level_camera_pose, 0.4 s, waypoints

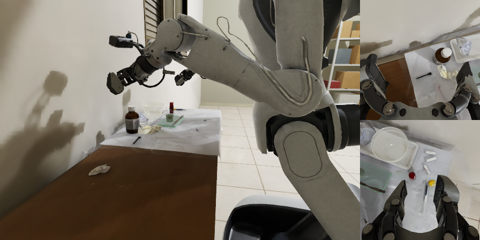R -13 123 1092, -75 66 -2, -8 -7 99, 47. L -181 86 679, -71 57 40, 48 -3 88, 121. Camera 279, 0 28 96, 100 0 0
R497531523425566498492493599047 L455521420429557540548497588121

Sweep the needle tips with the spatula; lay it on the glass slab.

R499538511443580480453488588030
